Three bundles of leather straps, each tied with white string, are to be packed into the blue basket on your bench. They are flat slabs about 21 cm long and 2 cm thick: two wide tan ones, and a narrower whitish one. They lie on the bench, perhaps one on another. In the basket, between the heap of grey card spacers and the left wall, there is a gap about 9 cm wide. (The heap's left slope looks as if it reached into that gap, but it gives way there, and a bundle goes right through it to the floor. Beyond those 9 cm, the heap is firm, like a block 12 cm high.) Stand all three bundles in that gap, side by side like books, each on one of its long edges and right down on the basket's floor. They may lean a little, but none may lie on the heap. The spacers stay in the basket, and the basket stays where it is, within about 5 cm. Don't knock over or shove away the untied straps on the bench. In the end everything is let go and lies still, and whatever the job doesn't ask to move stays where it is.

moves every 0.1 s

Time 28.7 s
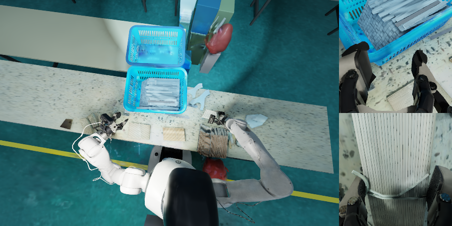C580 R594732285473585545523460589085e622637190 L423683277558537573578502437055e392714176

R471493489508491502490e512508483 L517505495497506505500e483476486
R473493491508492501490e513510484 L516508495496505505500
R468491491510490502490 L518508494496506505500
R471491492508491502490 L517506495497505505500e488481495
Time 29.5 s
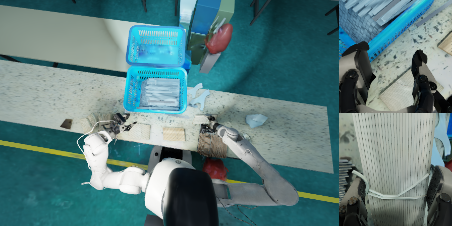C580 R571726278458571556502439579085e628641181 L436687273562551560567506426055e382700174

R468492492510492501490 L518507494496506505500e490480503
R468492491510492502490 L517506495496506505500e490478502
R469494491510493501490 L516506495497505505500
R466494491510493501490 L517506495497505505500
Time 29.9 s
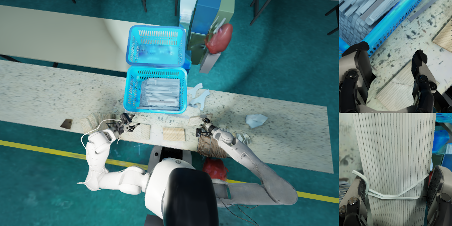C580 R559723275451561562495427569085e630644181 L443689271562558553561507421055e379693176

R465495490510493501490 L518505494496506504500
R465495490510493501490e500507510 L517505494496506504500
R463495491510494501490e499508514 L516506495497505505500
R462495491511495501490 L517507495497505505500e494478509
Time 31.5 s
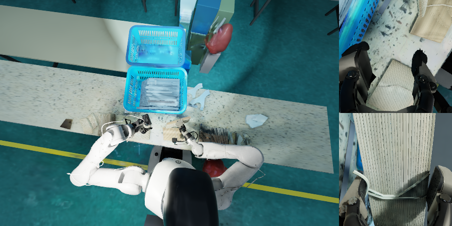C580 R511716269444520580491402518085e607652218 L464696264558577528538504408055e375669193

R472501494506499502490e478521522 L510504497498503503500
R474501495506500502490 L510504497497503503500
R473498498509502501490 L513504496497504503500
R468499494508500501490 L513504497497504503500
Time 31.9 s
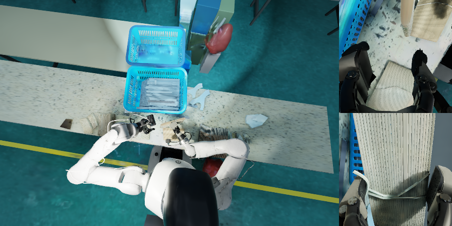C580 R500716268444510583493400507085e596660227 L469697263556580522533503406055e376663198

R476500496506500501490e480525512 L509504497498503503500
R485500497504500501490e493522506 L505503499499502502500
R490500499503501501490 L506503498498502502500
R489499499503501501490 L507503498498502502500
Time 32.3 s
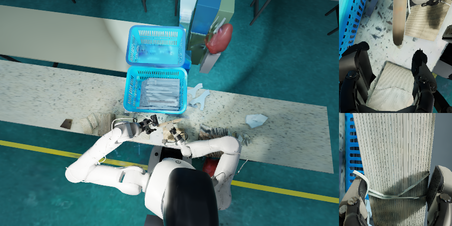C580 R494716267445504583493400500085e591668230 L472698262554582518530502405055e378659202

R488499498503501501490 L507503498498502502500
R490499498503501501490e498521501 L506502498
R492499498e504522499 L505502499499501501500
R496500499501501501490 L504502499499502501500
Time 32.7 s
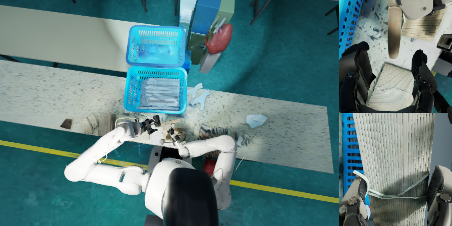C580 R490715267446501584494400497085e589674231 L474699261552584516528501404055e379656205

R495499499502500501490 L504502499
R494499499502500501490e501516499 L504501499499501501500
R494499499502500501490e503520498 L504501498
R498500500 L502501499
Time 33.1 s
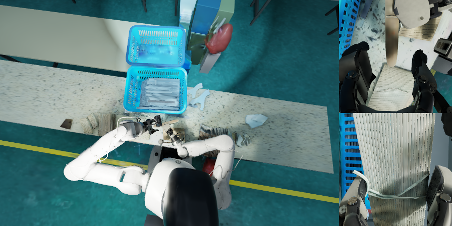C580 R488715267445498584494400494085e589678231 L475699261551584515526501404055e380654206

hold
hold
hold
hold
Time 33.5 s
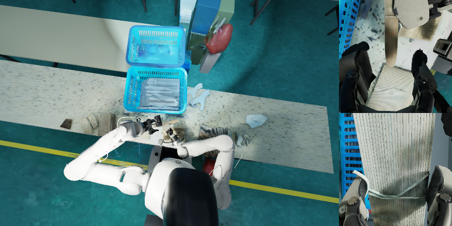C580 R488715267446498584495400494085e589679231 L475699261552584515526501404055e380654206

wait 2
L504508501
L508516503
L510523503
Re508515495 L512525503
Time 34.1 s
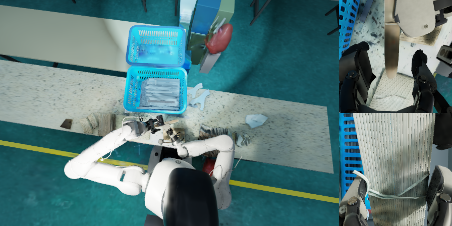C580 R488715267445498584495400494085e589680231 L479705262552584515527501404055e381653209

Re510518494 L510522502
L507517501
L504510501499501501475
L502506500499501501475
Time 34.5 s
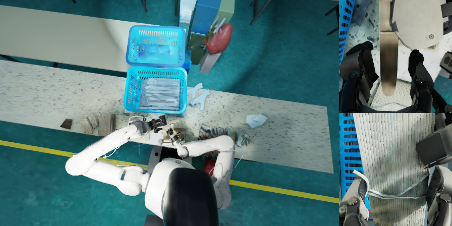C580 R488715267446498584495400494085e591683229 L482711263551585514526500403039e383651212

Re507514495 L500503501500500500460
Re506513495 L499501501500500500467
L500500500500500500478
L500500500500500500478
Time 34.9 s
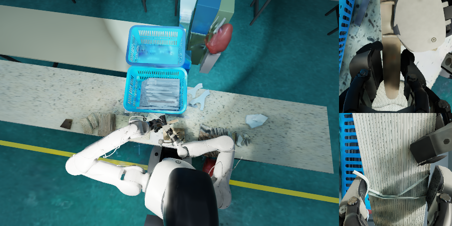C580 R488715266445498584495400494085e593685228 L482711263551585514526500403022e383651213

L499500500500500500478
R501500500500501500524
R502500499500501500524
R505500494500500499520
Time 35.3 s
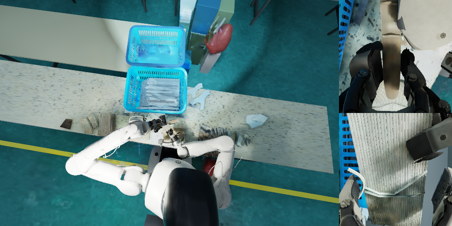C580 R488714266446497584495400494105e594686228 L482712263551585513526500403022e383651213

R507503489500499499505e513514491
R513504479e519520486 L499496502501499500490
R518506471 L498493502500498500490
R515506474 L499492502
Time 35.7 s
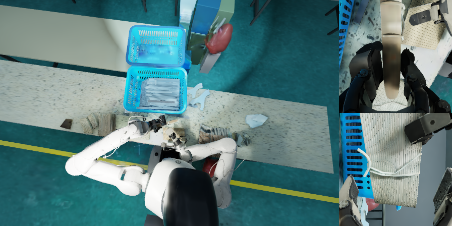C580 R494714258446496584496400493108e601690223 L481711263551585514527500404022e383651212

R514510486496493496460e530499482 L495481505501495500490
R517514493495487493460e545483475 L490470507501492500490
R522513499496488493464 L489462509501491499490
R517510499497490494484 L489465509501491500490
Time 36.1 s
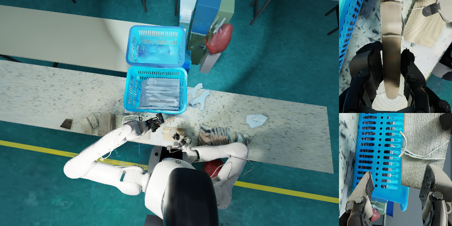C580 R499718255433505574489401497064e613685216 L478700264549586518536499407022e382651209

R513508499497493495494 L490470509501492500490
R509506499498494496500 L493475507501494500490
R505504499499497497500 L494479506501495499490
R503503500 L495483504501496499490
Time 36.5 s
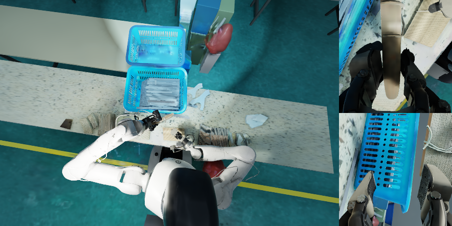C580 R502719255428509569485401498061e619679212 L475692266547586522544499410022e381650208

R500503498 L496486504501497500490
R500504498 L497489503501497500490
R500504499 L498490503
R500503499 L498492502
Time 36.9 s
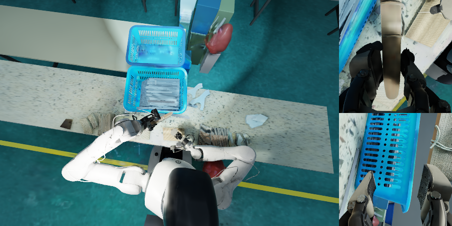C580 R503720255429510569485401498061e619679212 L473688267546586524547500411022e381649208

R500502499 L498492503500498500490
L498492502
L498492502501498500490
L499493502
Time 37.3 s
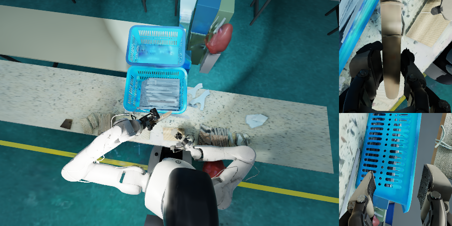C580 R503720255429510569484401498061e619679212 L473686267545586525548500412022e381649207

L500496501
L500498501
L500498501
L500498501
L500498501
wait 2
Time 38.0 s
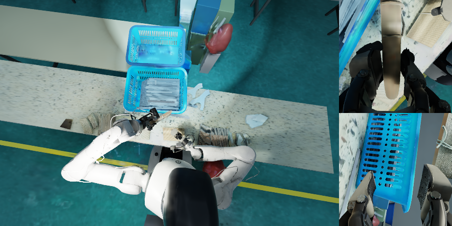C580 R503720255429510569484401498061e619679211 L473685268545585525549500413022e381649207

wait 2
R503502499499497499500 L495499507499497500490
R507504499498494497500 L490498513499494500490
R513505501497492496500 L484497523499489500490
R516506501497490495500 L480497528500487501490
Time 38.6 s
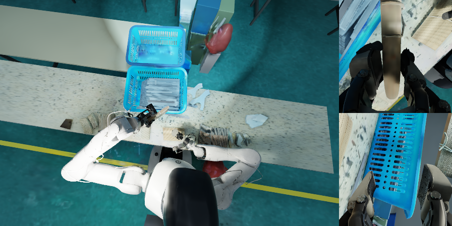C580 R505723252422516560480402501061e623675207 L468684274542586530558499419022e382648208

R514504503499494496500 L484498523500490501490
R513503504499495497500 L484499522499490500490
R512505500498492496500 L481499526499488500490
R514505503498493496500 L480498527499488501490
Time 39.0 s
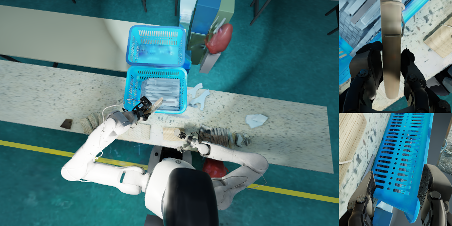C580 R509725252416522550475403501061e627670201 L461682285537586536570499429022e383646209

R514505503498493496500 L480499527499488501490
R514505502498492496500 L479500530499487501490
R513505503498493496500 L480501528499487501490e507487504
R513505503498493496500 L480501528499487501490e508486505
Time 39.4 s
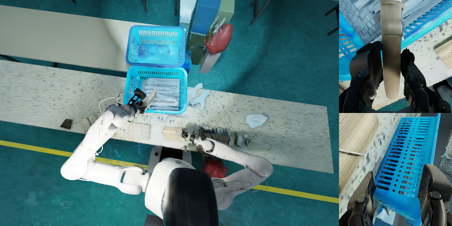C580 R514728251412529538469405502061e629667197 L454682296529587540582499443022e385643212

R513505501498492495500 L478500529499487501490
R513505503499493496500 L480501527500488500490
R513504502498492496500e502498495 L480505527499488500490
R513506501498492496500 L479506529499487501490
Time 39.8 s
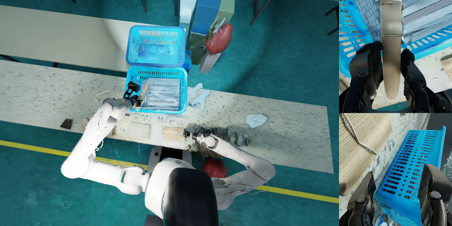C580 R518731250410536525463407501061e630665196 L446682307521587544591499458022e389639215

R512503504499493496500 L480505528499487501490
R512504502498492496500 L480507527499488501490
R512505501498492496500 L479508529499487501490
R511505502498493496500 L480508527499487501490
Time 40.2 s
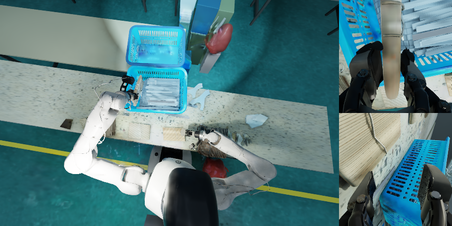C580 R523733249410542513458409500061e629663196 L438684319512588546597499475022e393637220

R511505501498492496500 L481512526499488501490
R512506501498491496500 L480516527499488501490
R511506501498492496500 L480519525499488501490
R510505501498493496500 L487527517499492500490
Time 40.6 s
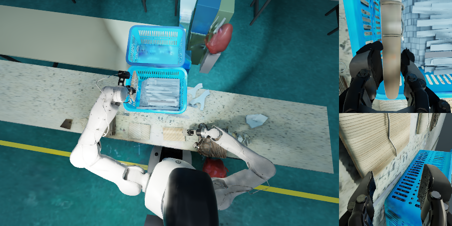C580 R528736248412547500453412498061e627662199 L431689329504588547600500491022e398637226

R510504500498492496500 L493535509499496500490
R510505501498492496500 L495540504
R505502502500496498500 L497540501
R501500503 L498541499
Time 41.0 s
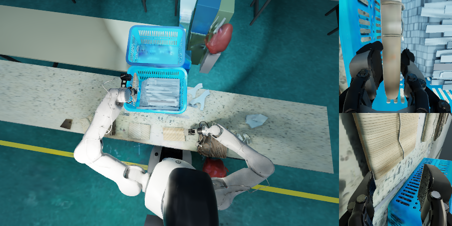C580 R531738248414551492450414496061e625661202 L429703332503588547600500494022e398641228

L499542498
L499527498
L499527497
L500531499
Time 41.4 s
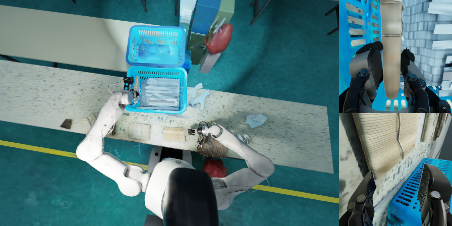C580 R531738248414550492450414496061e625661202 L429714332503588548600500494022e397645230

L500537497
L499528497
L499522498
L500520499
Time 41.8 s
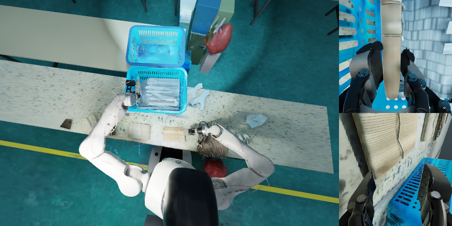C580 R531738248414550492450414495061e625661202 L429724332503588547600500494022e397648231

L500519498
L500516498
L500512499
L500511499
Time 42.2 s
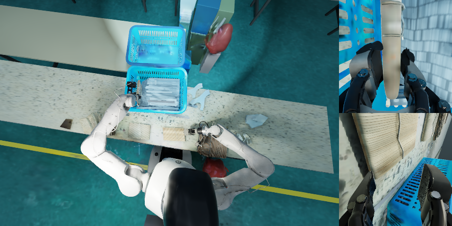C580 R531738249414550492450414495061e625661202 L429729331503588547600500494022e397650232

L500509499
L500508499
L500508499
L500508499
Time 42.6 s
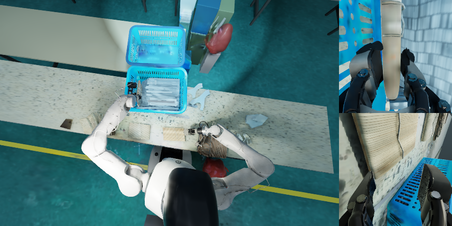C580 R531738249414550492450414495061e625661202 L429732331503588547600500494022e397651232

L500507500
L500505500
L500503500
hold
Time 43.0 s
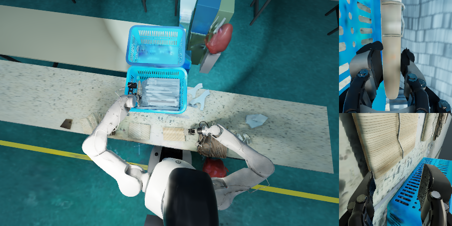C580 R531738249414550492450414495061e625661202 L429733331503588547600500494022e398651233

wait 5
L500500500500499500514
L500500500500499500509
L500500499500500500506
hold
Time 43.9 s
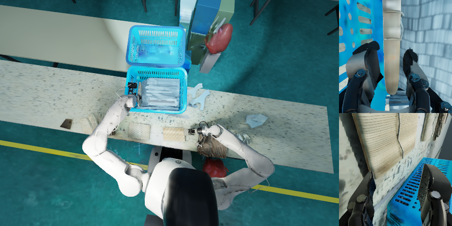C580 R531738249414550492450414495061e625661202 L429733331503588547600500494030e398651233

hold
hold
L500493499
L500485500
L500471501
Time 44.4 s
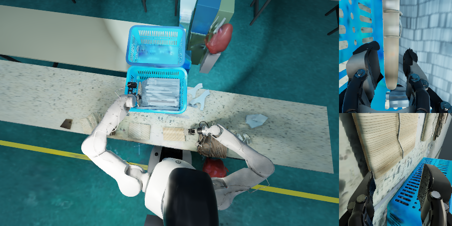C580 R531738249414550492450414495061e625661202 L429731331503589546600500494030e397650232

L499460501
L500450502
L500446502
L500443503
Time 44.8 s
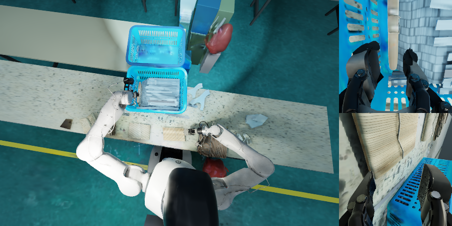C580 R531738249414550492450414495061e625661202 L429711330503589546600500494030e397644229

L500443503
L501465503
L500487502
hold
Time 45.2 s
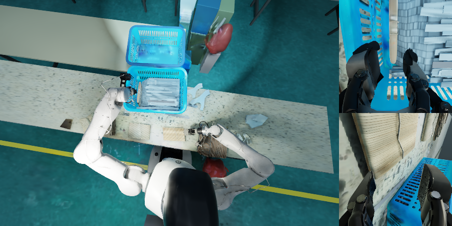C580 R531738249414550492450414495061e625661202 L429699331503588547600500494030e398640228

hold
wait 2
L505499488500504501536
L510499477500508501536
L514498469500511500524
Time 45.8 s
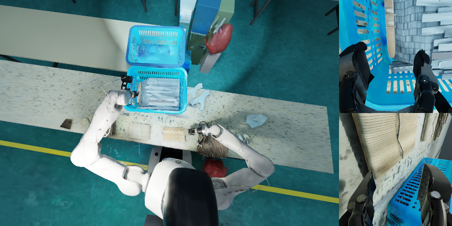C580 R531738249414550492450414495061e625661202 L431699325505588546599501487062e395640224

L515498467500512500506
L516498466500512500500
L510498479500507500500
L510498479500507499500
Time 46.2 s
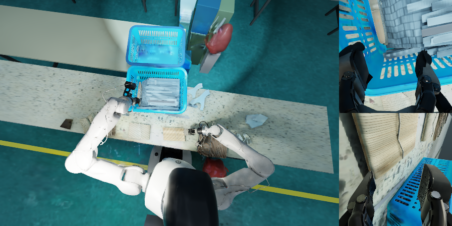C580 R531738249414550492450414495061e625661202 L436698314511588545596501474065e388643217

L512498472500510500500
L515498466499512500500
L510498479500507500500
L510499480500507500500
